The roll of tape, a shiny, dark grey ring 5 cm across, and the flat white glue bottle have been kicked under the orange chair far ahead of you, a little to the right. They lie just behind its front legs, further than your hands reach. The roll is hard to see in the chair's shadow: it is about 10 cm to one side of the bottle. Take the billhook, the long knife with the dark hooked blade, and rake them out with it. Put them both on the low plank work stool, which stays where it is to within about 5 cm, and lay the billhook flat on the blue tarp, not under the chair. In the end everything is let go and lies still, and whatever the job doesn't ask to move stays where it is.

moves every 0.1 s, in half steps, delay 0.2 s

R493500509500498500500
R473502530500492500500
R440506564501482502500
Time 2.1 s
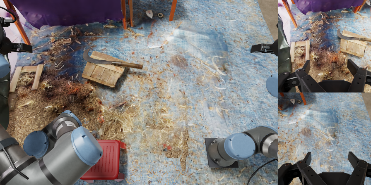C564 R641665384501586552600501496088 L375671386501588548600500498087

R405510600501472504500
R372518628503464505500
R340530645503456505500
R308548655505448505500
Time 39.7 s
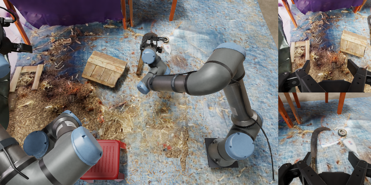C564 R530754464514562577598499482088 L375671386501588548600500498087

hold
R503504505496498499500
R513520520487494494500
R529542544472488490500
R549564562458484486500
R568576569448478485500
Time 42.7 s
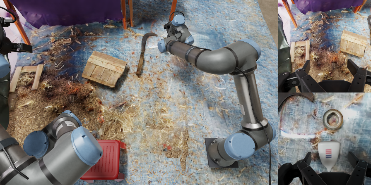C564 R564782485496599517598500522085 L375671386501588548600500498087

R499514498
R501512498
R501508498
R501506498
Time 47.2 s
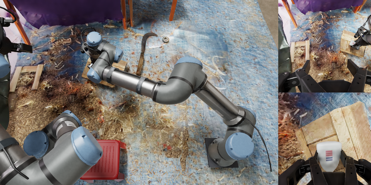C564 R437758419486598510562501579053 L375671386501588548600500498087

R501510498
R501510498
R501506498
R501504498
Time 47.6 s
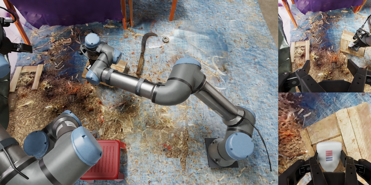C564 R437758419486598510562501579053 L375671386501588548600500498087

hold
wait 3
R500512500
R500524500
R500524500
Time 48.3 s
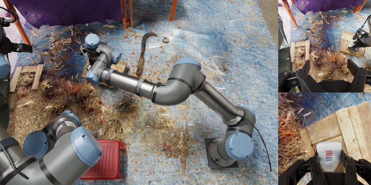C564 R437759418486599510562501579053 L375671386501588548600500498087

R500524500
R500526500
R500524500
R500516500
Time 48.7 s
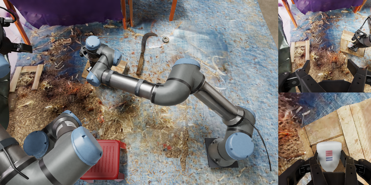C564 R437764418486599510562501579053 L375671386501588548600500498087

R500512500
R500512500
R500510500
R500506500500500500523
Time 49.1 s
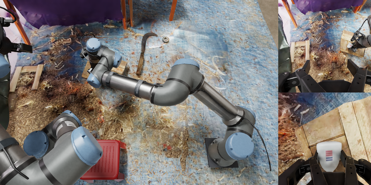C564 R437767418486599510562501579053 L375671386501588548600500498087

R500506500500500500523
R500504500500500500523
R500502500500500500516
R501476502
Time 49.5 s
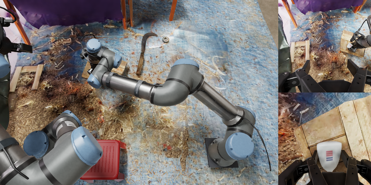C564 R437768418486599510562501579073 L375671386501588548600500498087

R503452503
R515422513502500501506
R527406522502502501506
R535418529502502501511
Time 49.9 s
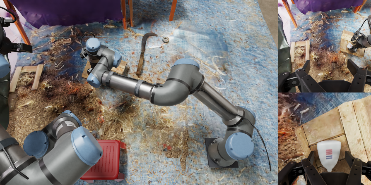C564 R438763419487599510561500579077 L375671386501588548600500498087

R535436529500500500506
R522462519501500502505
R510478509
R499490502
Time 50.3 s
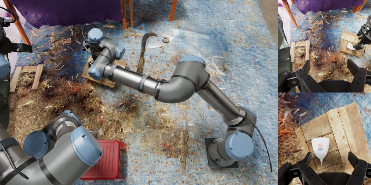C564 R444752423487599510562500579088 L375671386501588548600500498087

R499490502
R499492502
R499492502
R499494502
R500494500
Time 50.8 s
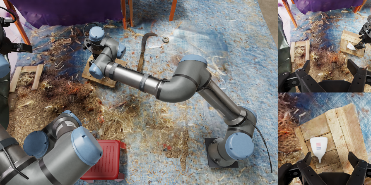C564 R444751423486599511562500578088 L375671386501588548600500498087

R500496500
hold
hold
hold
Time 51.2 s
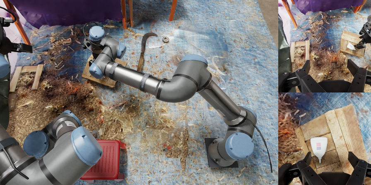C564 R444750423486598511562500578088 L375671386501588548600500498087

R519508526500504500500
R572524598500514500500
R656544690500530500500
R631542654499524498500
R684552686499532498500
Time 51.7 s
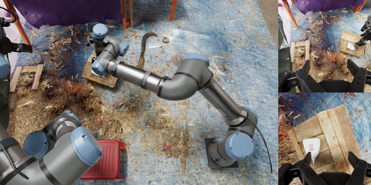C564 R455753438487598512568500573088 L375671386501588548600500498087

R752566718498540499500
R729558697500536500500
R752562674500538500500
R787568666498540499500
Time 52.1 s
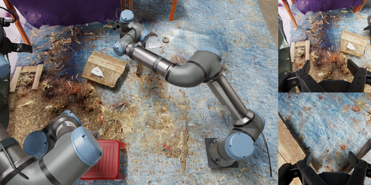C564 R496762476490598515583500555088 L375671386501588548600500498087

R760560645498536499500
R732552604498530499500
R704542579500526500500
R715546578500528500500
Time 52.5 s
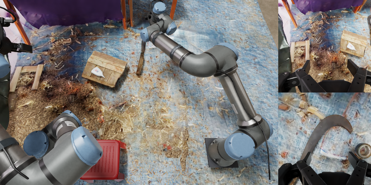C564 R534770497493598516592500539088 L375671386501588548600500498087

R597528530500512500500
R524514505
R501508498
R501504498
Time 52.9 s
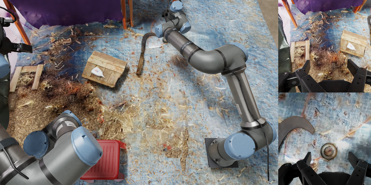C564 R561776507495598517596500527088 L375671386501588548600500498087

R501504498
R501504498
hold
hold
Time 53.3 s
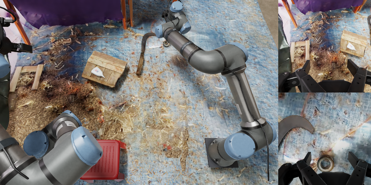C564 R561776507495598517596500527088 L375671386501588548600500498087

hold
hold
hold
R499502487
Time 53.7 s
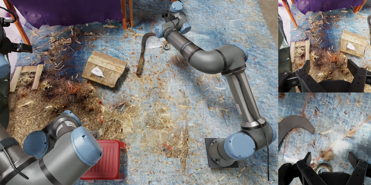C564 R561776507495598517596500527088 L375671386501588548600500498087

R500502477
R501498467
R500488477
R499488475
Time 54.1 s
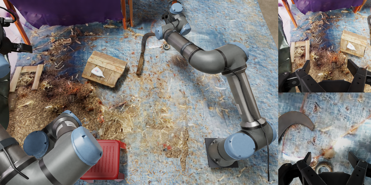C564 R561777504495599516596500528088 L375671386501588548600500498087

R499490475
R499490468500498500500
R500490477
R498490477
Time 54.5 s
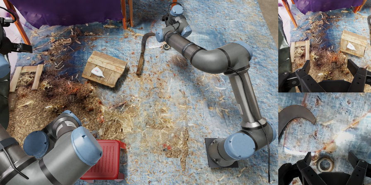C564 R562777499495599516596500528088 L375671386501588548600500498087

R499490475
R499492468
R501490475
R500500479
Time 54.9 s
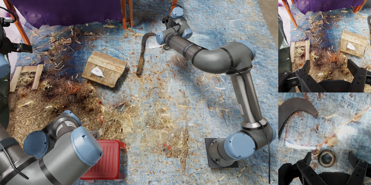C564 R562777494495599516596500529088 L375671386501588548600500498087

R499508481502498501500
R499510483
R498512491
R499516498
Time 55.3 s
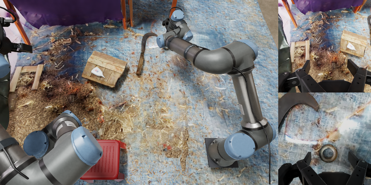C564 R562780490495599516596500529088 L375671386501588548600500498087

R498522501502500501495
R500530500500500500495
R500526500500500500495
R500522500
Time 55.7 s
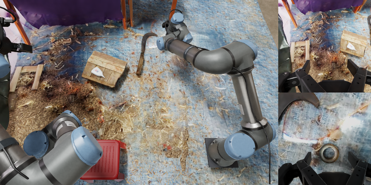C564 R562783489494598517596500529082 L375671386501588548600500498087

R499512502
R500510500
hold
hold
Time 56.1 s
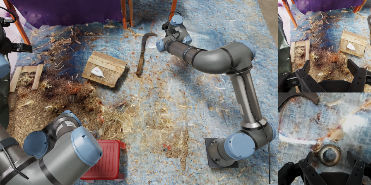C564 R562786489495598516596500529082 L375671386501588548600500498087

R500502500500500500460
R500502500500500500460
R500502500500500500460
R500500500500500500460
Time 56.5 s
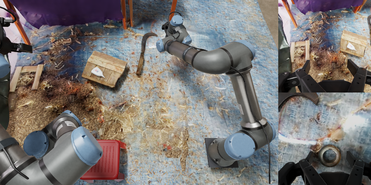C564 R562787489495598517596500529064 L375671386501588548600500498087

R500500500500500500460
R500500500500500500460
R500500500500500500460
hold
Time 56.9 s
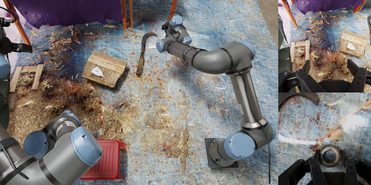C564 R562787489495598517596500529054 L375671386501588548600500498087

R491472495
R482444491
R458414480
R441404475
R426402466
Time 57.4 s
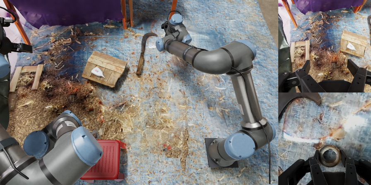C564 R559780488495599516596500529054 L375671386501588548600500498087

R425406464
R434418471
R445430476
R468456489
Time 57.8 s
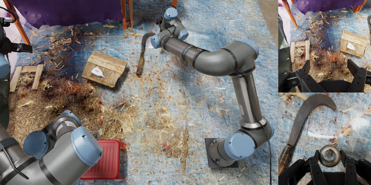C564 R546765481495599516596500530054 L375671386501588548600500498087

R485474496
R497490503
R499492502
R499492502
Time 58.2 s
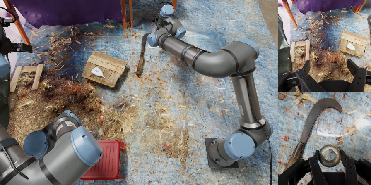C564 R542760479495599516596500530054 L375671386501588548600500498087

R499492502
R499494502
R499496502
hold
hold
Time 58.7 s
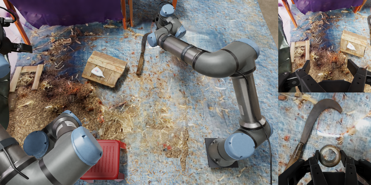C564 R542759480495598517596500530054 L375671386501588548600500498087

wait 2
R459498490500492500490
R355498461500472500490
R222500410500448500490
R277508421499458498490
R246508384499450498490
R226508344499442498490
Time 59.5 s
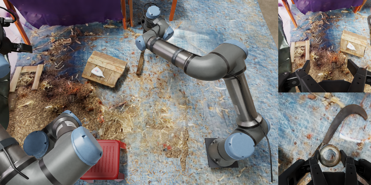C564 R506758468491598515586500551054 L375671386501588548600500498087

R255508359500450500490
R311512367498458499490
R380510403498472499490
R397506418500476500490
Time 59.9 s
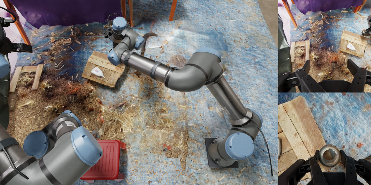C564 R470758448488598512570500572054 L375671386501588548600500498087

R476510476
R500510500
R501506498
R501506498
